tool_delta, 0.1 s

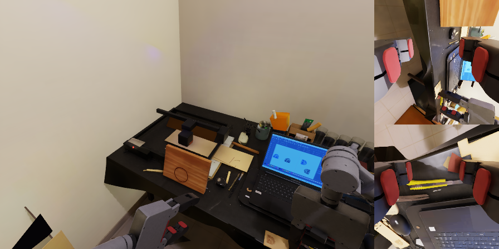R 454 770 267, 13 98 -14, -65 20 74, 106. L -1 701 399, 55 57 61, 38 -82 43, 106. Base. Camera 802, -1 56 83, 100 1 0

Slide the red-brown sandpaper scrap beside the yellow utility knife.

R497494502500500499500 L500500500500500500500 B500500500
